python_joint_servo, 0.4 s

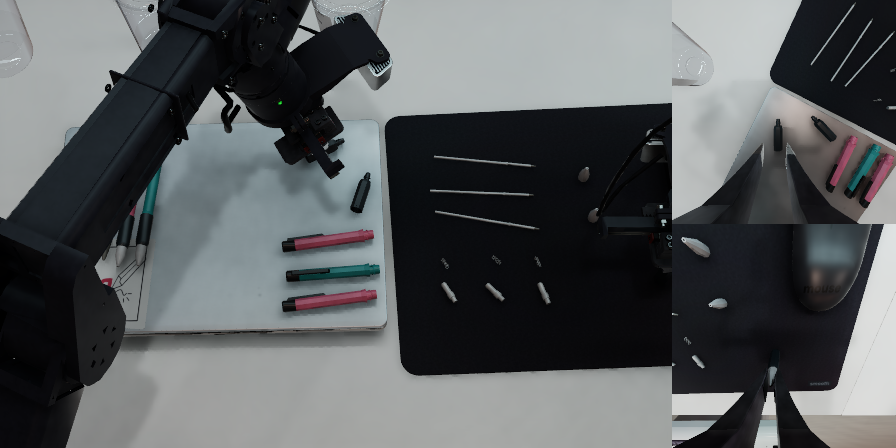R joints 1 104 79 -62 0 3, 342 -293 48, 0 0 -100, -3 -100 0, 9. L joints -26 143 141 -71 10 35, 480 39 63, 14 -28 -95, -88 -47 1, 25. Camera -3 4 849, 44 1 -90, -1 -100 -2
right.servo_j([0.012, 1.824, 1.377, -1.077, -0.002, 0.050])
right.gripper.move(0.009)
left.servo_j([-0.459, 2.498, 2.455, -1.236, 0.182, 0.609])
left.gripper.move(0.025)

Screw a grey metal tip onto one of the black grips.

right.servo_j([0.016, 1.831, 1.376, -1.081, 0.008, 0.050])
right.gripper.move(0.023)
left.servo_j([-0.460, 2.486, 2.390, -1.182, 0.184, 0.609])
